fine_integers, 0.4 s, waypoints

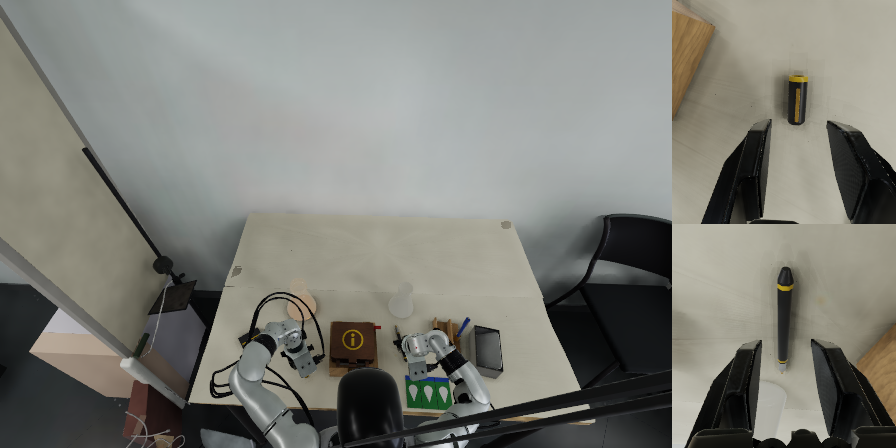R 308 -155 45, 33 5 -94, -16 99 0, 30. L 258 167 48, -16 -9 -98, -51 86 1, 34. Camera -116 59 1077, 68 0 -73, -1 -100 -1
30791,-15535,4460,-2252,27926,362,2987,25847,16676,4804,7796,-28615,625,3378

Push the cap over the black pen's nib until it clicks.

32247,-15366,836,-2003,27848,296,2990,25612,16405,1182,7957,-28659,571,3392
